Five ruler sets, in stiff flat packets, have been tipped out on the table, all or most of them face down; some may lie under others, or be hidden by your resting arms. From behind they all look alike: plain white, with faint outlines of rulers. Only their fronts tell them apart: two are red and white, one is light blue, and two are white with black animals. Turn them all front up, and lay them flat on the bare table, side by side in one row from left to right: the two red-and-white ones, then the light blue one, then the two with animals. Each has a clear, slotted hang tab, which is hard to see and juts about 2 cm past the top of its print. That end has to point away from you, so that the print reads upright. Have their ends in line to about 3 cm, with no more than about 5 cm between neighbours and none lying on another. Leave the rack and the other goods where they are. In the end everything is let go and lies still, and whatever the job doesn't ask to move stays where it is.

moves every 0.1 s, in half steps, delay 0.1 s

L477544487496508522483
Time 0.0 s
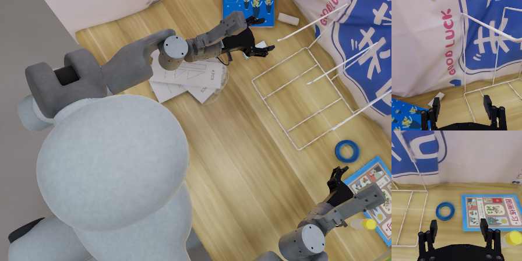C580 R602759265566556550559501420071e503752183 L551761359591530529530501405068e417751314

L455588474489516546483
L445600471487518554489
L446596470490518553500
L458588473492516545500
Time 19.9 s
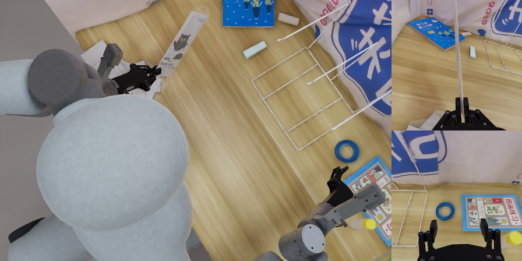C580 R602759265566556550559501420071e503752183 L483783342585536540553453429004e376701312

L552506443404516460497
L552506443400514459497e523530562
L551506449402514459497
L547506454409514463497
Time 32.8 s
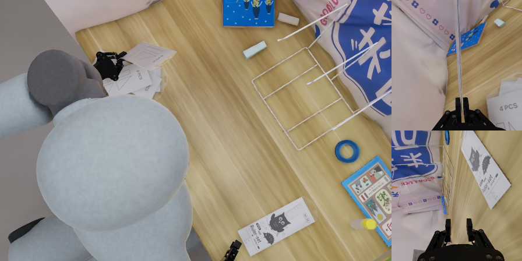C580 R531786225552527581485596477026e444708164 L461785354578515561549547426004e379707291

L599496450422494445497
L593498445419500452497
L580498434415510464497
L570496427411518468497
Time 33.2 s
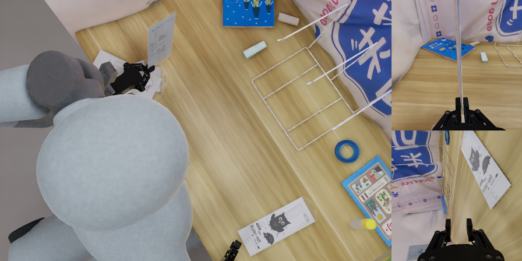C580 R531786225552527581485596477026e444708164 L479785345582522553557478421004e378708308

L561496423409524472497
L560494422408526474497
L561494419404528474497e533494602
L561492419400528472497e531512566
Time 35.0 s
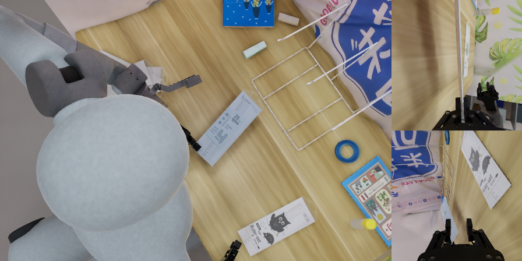C580 R531786225552527581485596477026e444708164 L508792283560535428522406473004e404726347

L537520433506546505497
L525530461504528502497
L518532482503512499497
L503524493
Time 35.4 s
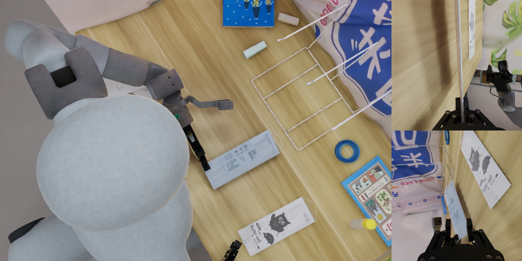C580 R531786225552527581485596477026e444708164 L513799274542539418518408465004e416738345

L502504496
hold
hold
L500502500500502500523
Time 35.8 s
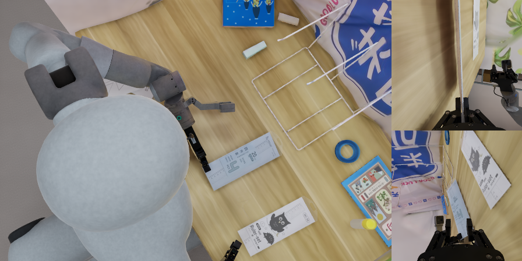C580 R531786225552527581485596477026e444708164 L513799273541539418518408465004e417739345

L500502500502502501523
L499504502509500504518
L499504502514500507500
L495504506520500510500
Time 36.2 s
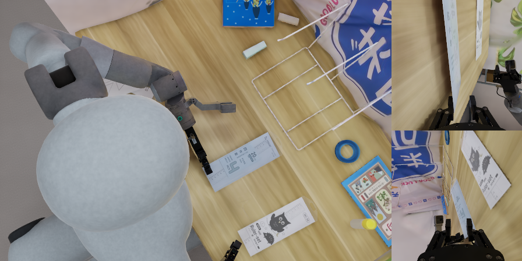C580 R531786225552527581485596477026e444708164 L513800274540545420520411460026e417739345

L492504512525500512500
L489502519518502509500
L486498524511502505500
L484492534507500503500
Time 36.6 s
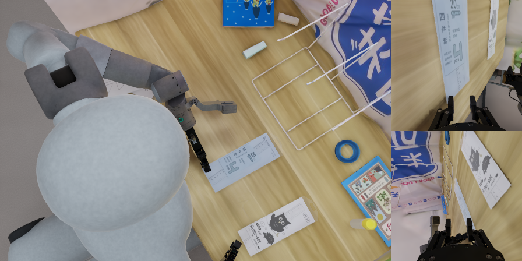C580 R531786225552527581485596477026e444708164 L512801277536558427526418448026e415736346

L481480535
L483474532509490486500
L483470527514482476500
L472478513520472459500
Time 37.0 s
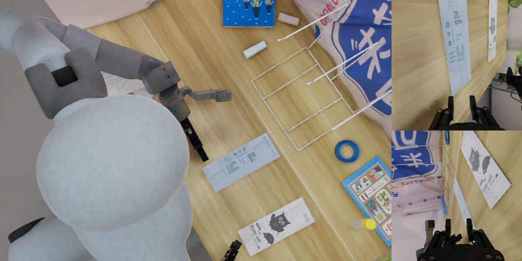C580 R531786225552527581485596477026e444708164 L510795284547558434521419445026e407729348

L474490512530462441500
L461496499532458438500e411464422
L460498496533454436500e423498383
L441506503541456456500
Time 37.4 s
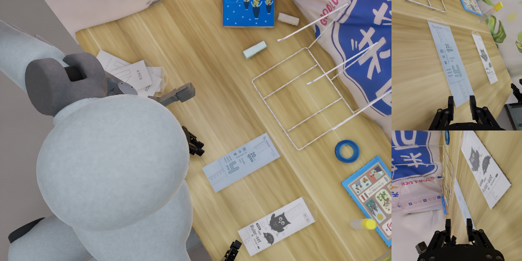C580 R531786225552527581485596477026e444708164 L507791288588535469502431428026e392720337

L426512511550458475500
L404510525562462501500
L382512532570462525500
L372504540574462536500
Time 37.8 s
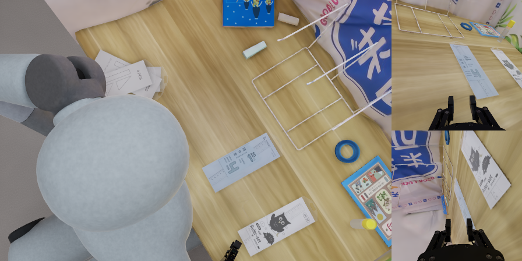C580 R531786225552527581485596477026e444708164 L489792294593535511522472406026e381713315

L366506542576462541500
L366510544575476543500
L367512545573490546500
L370512548574508549500e494460495
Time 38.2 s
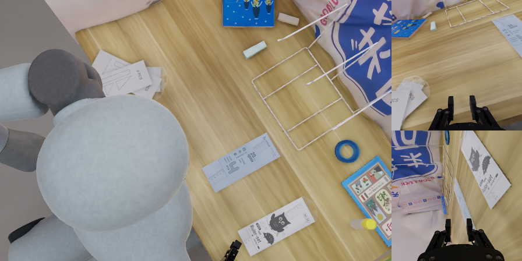C580 R531786225552527581485596477026e444708164 L463792304576542549536535414026e376700297

L375512548572520553500e490468520
L379510548571528554500
L376508549571526554500
L376508551571526554500
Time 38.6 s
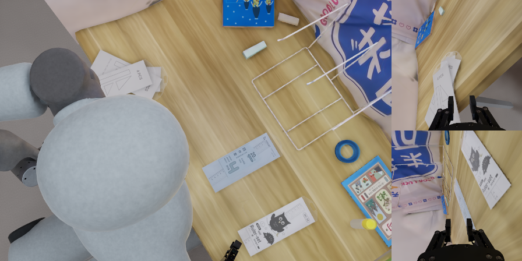C580 R531786225552527581485596477026e444708164 L438794314570540560500583444026e375694296

L376508551573528555500
L426506529543516532500
L478504509509504509500e502500487
hold
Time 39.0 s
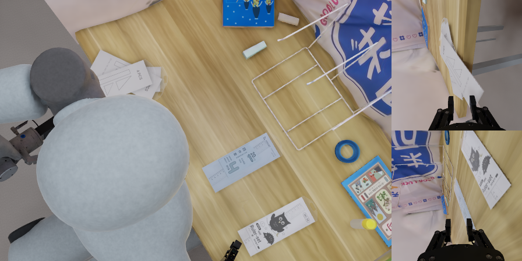C580 R531786225552527581485596477026e444708164 L423795320568537563473593474026e375693294

hold
hold
hold
L495524497502500501507
L491548496502498501507
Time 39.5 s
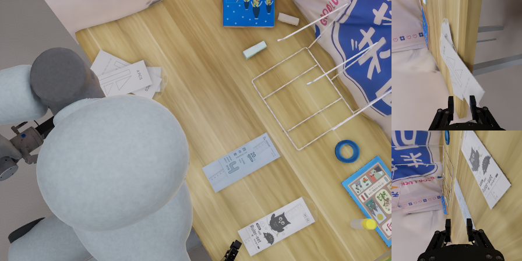C580 R531786225552527581485596477026e444708164 L421797320568538563472593475028e376695293

L500550500500498500505
L505544504
L512532512e511528481
L519520520e510518480
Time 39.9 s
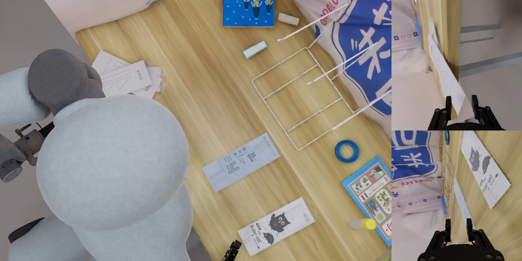C580 R531786225552527581485596477026e444708164 L422806321567538563472593474033e377702291

L522508528504498497500
L530504530
L520502518
L506498510
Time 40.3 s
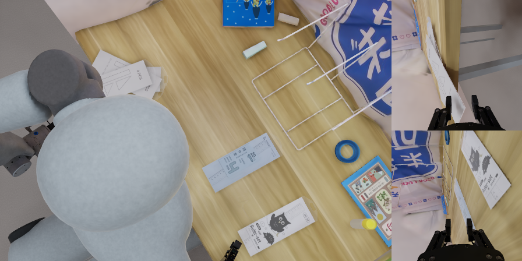C580 R531786225552527581485596477026e444708164 L426807325567536564474593475033e378704289

hold
hold
L502468505507500495467
L505436507511500490467
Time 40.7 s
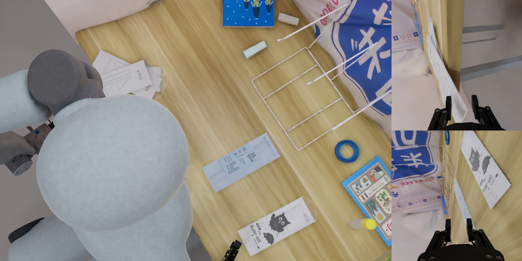C580 R531786225552527581485596477026e444708164 L427804326568534565476594477021e378703290

L521432508507500486480
L536438513502500481494
L569450522493496472495e502488483
L592460526484494468500e505502480
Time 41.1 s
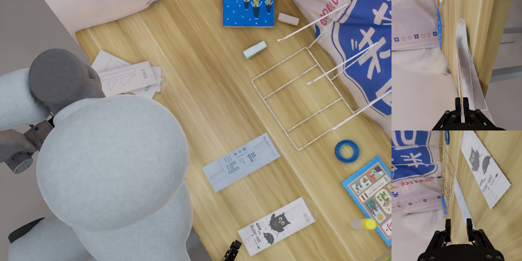C580 R531786225552527581485596477026e444708164 L435792329571524566489597477004e377699289

L605466526470492457500
L611474522456490448500
L613478510442492441497
L609478504432492434497
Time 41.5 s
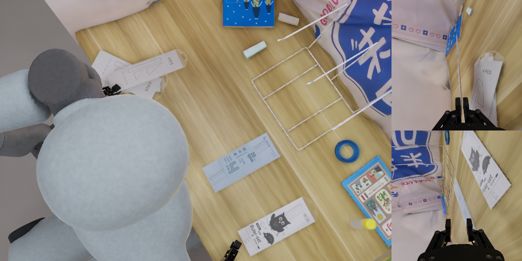C580 R531786225552527581485596477026e444708164 L457787333574519565525581448004e378703290

L606478500428492432497e505538527
L607478498428492432497
L598482494427492436497
L593486491423494439497
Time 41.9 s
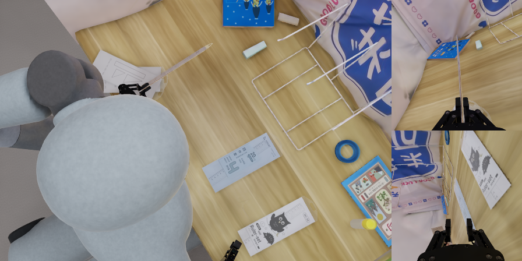C580 R531786225552527581485596477026e444708164 L477784333577517561558522421004e379710299

L577492479419498443497
L565498471416500448497
L553504463413504454497
L550502460413508454497
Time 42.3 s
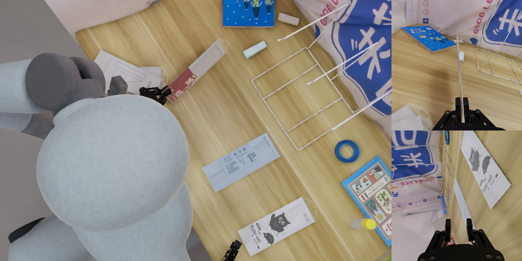C580 R531786225552527581485596477026e444708164 L489785329583523551556451433004e382717315

L547504458410508452497
L549506459401506448497e526516548
L549506457387504444497
L550502460375500437497
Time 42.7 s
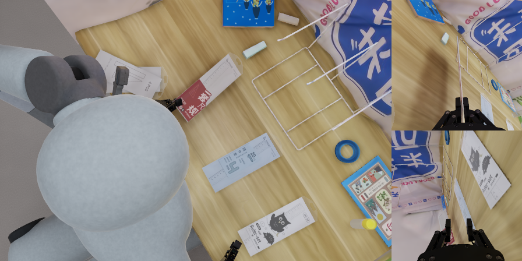C580 R531786225552527581485596477026e444708164 L496789320591526533538414465004e387721328

L539490483405494448497e502518477
L522478509444490464497e501512480
L507490512490494489497
hold
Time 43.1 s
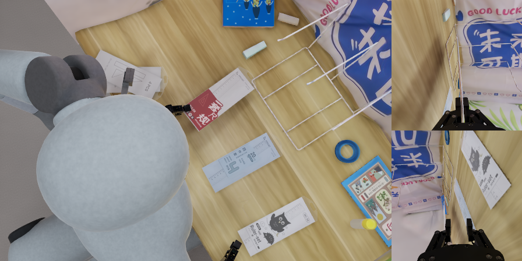C580 R531786225552527581485596477026e444708164 L501787318595517526517401504004e387723326

hold
hold
hold
R516498526504492502507 L520496481498510499497
R533496551507484503507 L539492461496520498497
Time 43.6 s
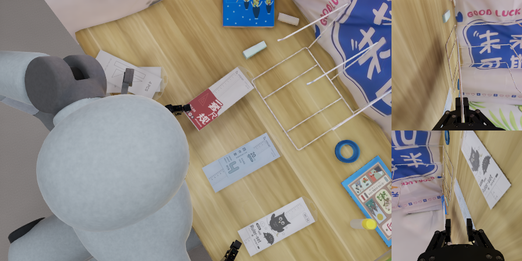C580 R532787226550528582484596477028e446710164 L502788316595518524517402505004e388723326

R540490559509482500505 L544488459495520497497
R542490560509482500500 L544490459495520497497
R541492562508482502500 L546490455495522497497
R540492559509482500500 L544490459495520496497e514518502
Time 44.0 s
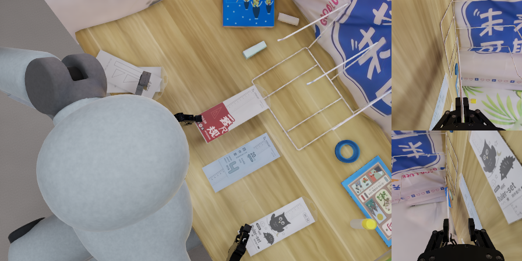C580 R540786239539524589485597481032e454720162 L511786307598517508517402506004e391727329

R541492558511482501500 L544488459495520496497e516520499
R542492560510482503500 L547492458495520497497
R541490558509484500500e559556511 L546488460496520498497
R541492558509484500500 L548488456495522497497
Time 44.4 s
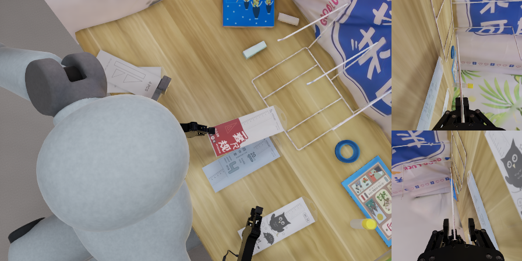C580 R548785252526517595485598486032e467732163 L521784297598515491516402507004e396732330

R541494562508484502500 L551488454495524496497
R537492553507486499500 L544490464497518496497e525528494
R530492548505490498500e562526501 L543490461495518497497e527528491
R526498543504492500500e556518498 L544492459495520497497
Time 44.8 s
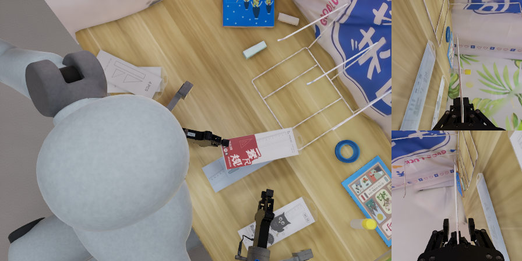C580 R554784261519513597485598490032e477739165 L529783289596513477515402508004e401736331

R519500538503490499500 L544490464495518496497
R512500521 L526494479498510499497
R507498523 L510498494
R504504529e520506501
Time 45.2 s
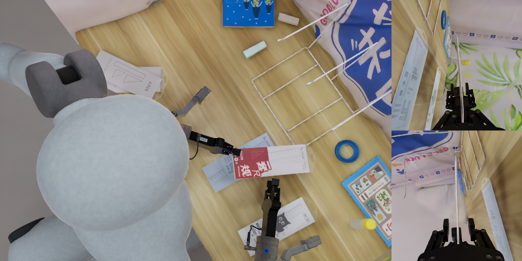C580 R556784267514512598485598490032e484742166 L535782284594512469515401509004e406740331

R506500529e521506501
R504502515
R503502512
R502504514
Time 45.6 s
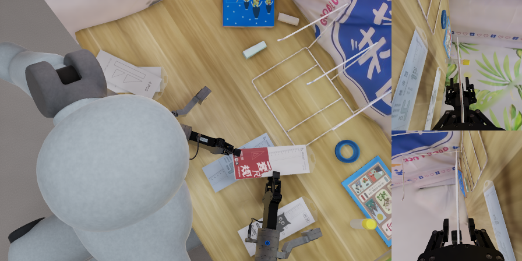C580 R557784271514512598485598490032e486743167 L535782284594512469515402509004e406740331

R501502516
R503502517
R504502515e513502502
R502502514e513502500
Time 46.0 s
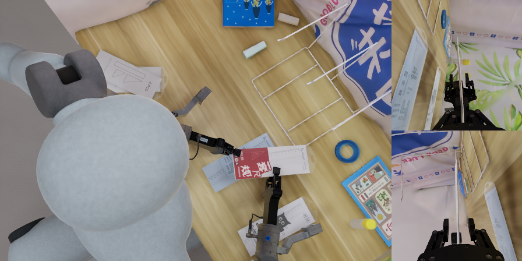C580 R558784275515512598485598491032e487744168 L535782284594512469515402509004e406740331

R501502507
hold
hold
hold
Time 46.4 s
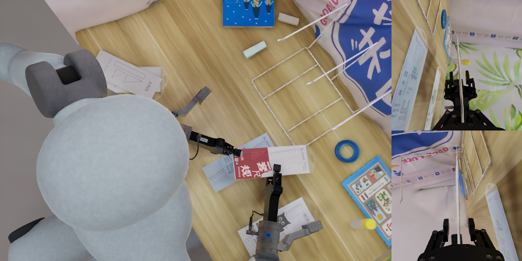C580 R558784275514512598485598490032e488744168 L535782284594512469515402509004e406740331

hold
R500502500500500500468
R500502500500500500468
R500500500500500500480
hold
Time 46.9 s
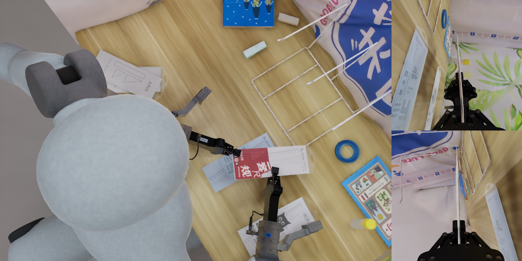C580 R558785275514512598485598491004e488744168 L535782284594512469515402509004e406740331

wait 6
L500500500498500499523
L500500500498500499523
L500502500500500500517
hold
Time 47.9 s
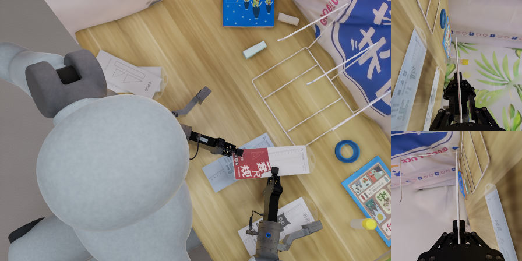C580 R558785275514512598485598490004e488744168 L535781284594511469515402509026e406740331

hold
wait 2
L463496513
L425492526
R484506548493488497497 L413498542500494504500
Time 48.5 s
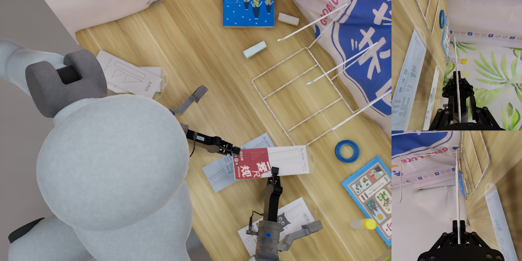C580 R558785275514512598485598490004e490746170 L528780286595510469514401509026e402735333

R468512594486476491497 L423498554500488504500
R467500619489472490497 L442498574499478506500e453442506
R471500621489472490497 L456502592499470511500e458448495
R459500613489474490497 L467500606499464511500
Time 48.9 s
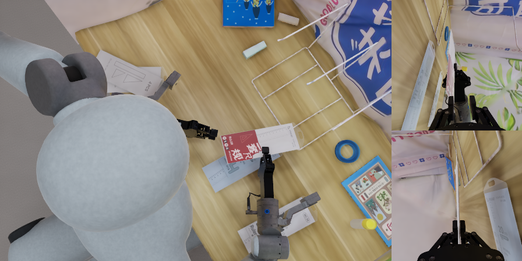C580 R550789295497523597493597477004e495750178 L516780302598514484516402512026e393724337

R451498605491476491497 L473502611499462511500
R430502591493482492497 L474502614499462511500
R415502579495486493497 L474500614501462512500
R399504567496488498497 L476500615501460512500e473480465
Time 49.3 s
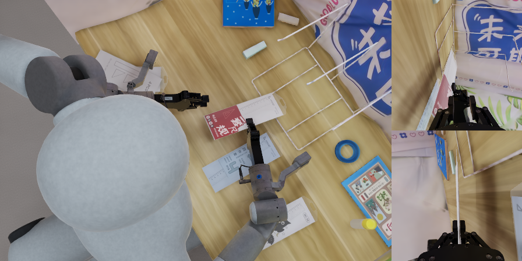C580 R537791313486531594503595469004e498754188 L511780327597522512520404517026e388717335

R394504562496490498497 L476500615499460511500e473490454
R410510550496492498497 L485500568499476506500
R427514540500492500497 L496498518501494503500
R457526524
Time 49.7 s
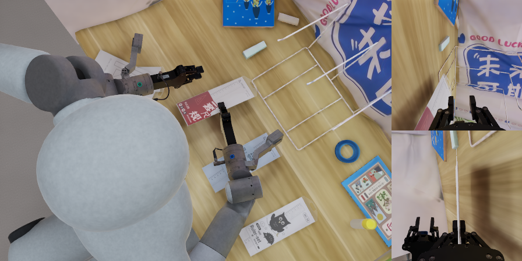C580 R519794323480534592507594467004e494756193 L508780341592527529521405521026e385715331

R477532516
R492518507
R496502505
R500496504
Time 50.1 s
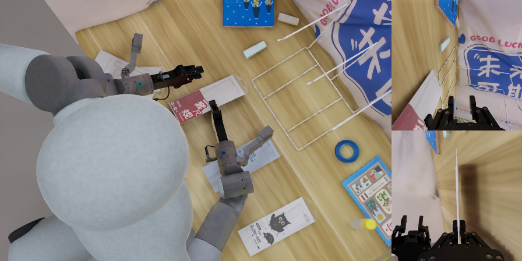C580 R516799325479534592507594467004e494756195 L508780341592527529522405521026e385715331

R500496504
R500496504
hold
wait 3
R500502500495500497523 L486506493542508505508
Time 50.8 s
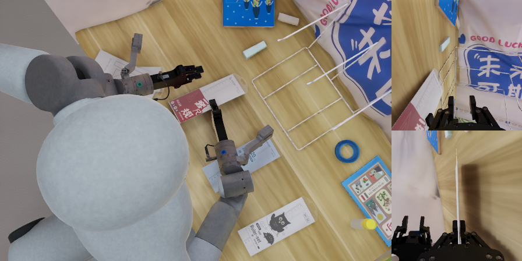C580 R516798325480535592507594466006e493756195 L508780341592526530522404514027e385716331

R501504498491500496523 L473510487583516511508
R501502498484500497517 L467520482591518515505
R500506496476500495500 L468518483591520513500e502516483
R503502495474500494500e503502508 L469520481591524515500e500510487
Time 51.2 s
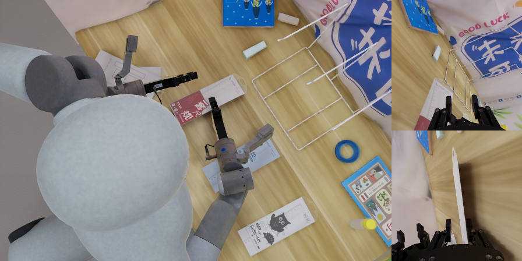C580 R516800324481546587510589455025e493756196 L502781337595514529527416453033e386717331

R503502488474500494500e508502506 L468524487589522518500
R506500478481498493500 L471522486589528523500
R507496472490500497500 L472520484587534526500
R509488462 L470520488588534529500
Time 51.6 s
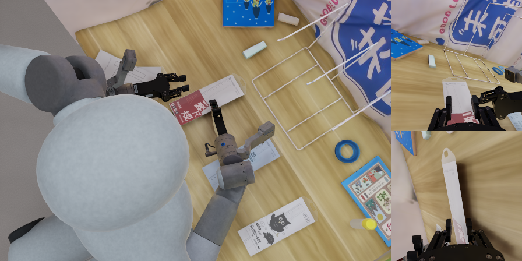C580 R517800321482558579513581443025e493756196 L497785333598512517520469407033e384715329

R510480456 L469522490587534531500e476466477
R519472442501506498500e496486443 L469518490585532530500
R527470431504512497500e487480430 L470518492586532528500
R542480409508520497500 L472516489586534528500
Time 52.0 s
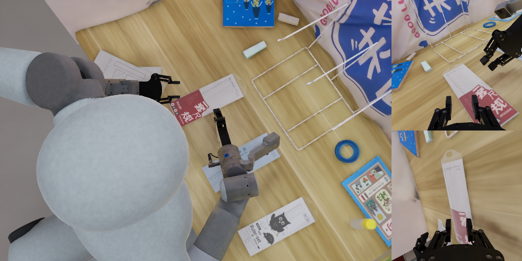C580 R523792309489555582510583445025e490752184 L490790329595530502488544411033e380707325

R549488395512526499500 L472516489584532527500
R552500378509528500500 L471516486583528531500
R553500377509530500500 L470516483583522535500
R551502376509530500500 L470514479582514542500
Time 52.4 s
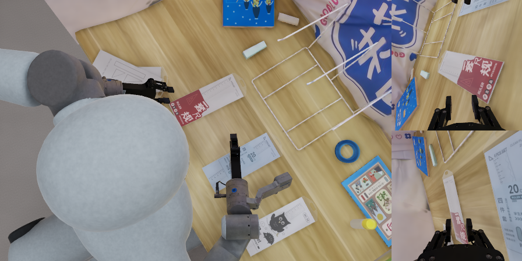C580 R534789290505547588501588453025e483743169 L485793327588548507461579453033e377702321

R548502377509530500500 L466518473578506544500
R550502378509530500500e446436452 L483506481540500524500
R552500378512530499500e447442468 L497500488505496504500
R554500379512532499500 Le503502517
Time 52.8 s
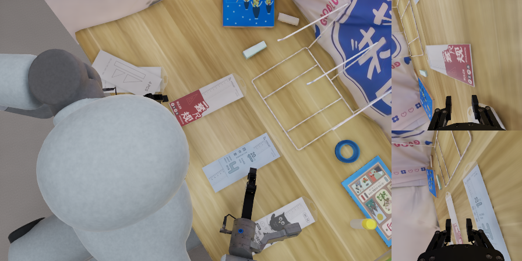C580 R546787266526537589494593463025e474731158 L481795324578558524444581482033e376699316

R554500379511532501500 Le503502521
R553498381513532502500
R555498380511532501500
R530504428504518500500
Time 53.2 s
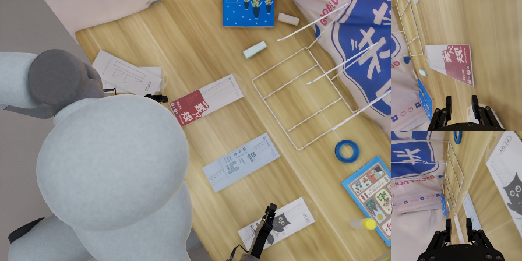C580 R558785243546528584487596475025e468724155 L481795324577559524444581482033e376699318

R505506476
hold
hold
hold
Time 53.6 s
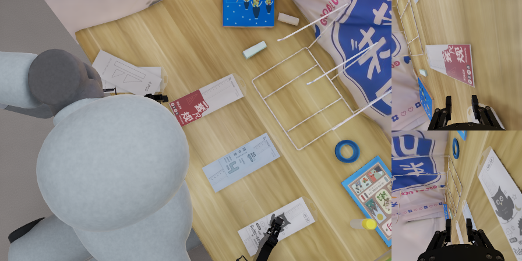C580 R559785240548528583487596476025e467723155 L481795324577558524444581482033e376700318

hold
L499516502
L497530501502502501500
L498528504
L498520504
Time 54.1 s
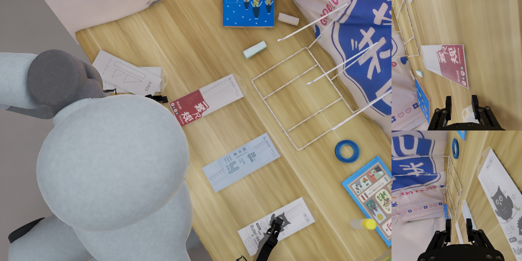C580 R559785240548528583487596476025e466723155 L480800324577559524444581483033e377702318

L496510509
L492504512
L489500519e502490523
L484500519e501486525
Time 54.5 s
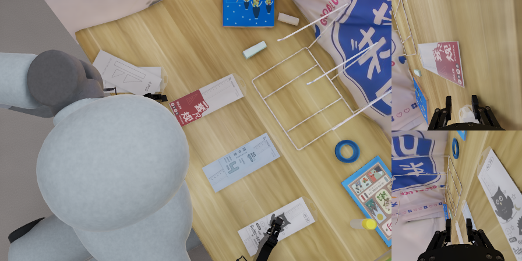C580 R559785240548528583487596476025e466723155 L479801327577559524444581482033e377702319

L483500521
L482500518
L484500519
L484502519
